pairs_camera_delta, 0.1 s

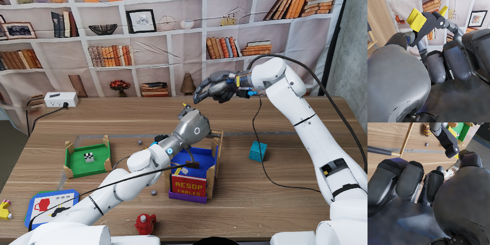R 44 -74 1017, -68 70 21, 0 28 -96, 37, tips -63 -140 232, -60 -187 231, -28 -136 138, -7 -141 132, 7 -152 120. L 35 -7 1036, -12 -38 92, 69 -70 -20, 4, tips -57 161 215, -59 175 217, -32 148 126, -15 158 120, 5 162 111. Camera 963, -1 -73 -68

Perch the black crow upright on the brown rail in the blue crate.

R: position x=-4 y=+5 z=+0 rotation rx=-0.5 ry=-0.2 rz=+1.7 grip=+2 thumb thumb_x=+0 thumb_y=+0 thumb_z=+0 index index_x=+0 index_y=+1 index_z=+0 middle middle_x=+0 middle_y=+0 middle_z=+0 | L: position x=+0 y=+0 z=+0 rotation rx=+0.0 ry=-0.1 rz=-0.1 grip=-4 thumb thumb_x=+0 thumb_y=+0 thumb_z=+0 index index_x=+0 index_y=+0 index_z=+0 middle middle_x=+0 middle_y=+0 middle_z=+0 ring ring_x=+0 ring_y=+0 ring_z=+0
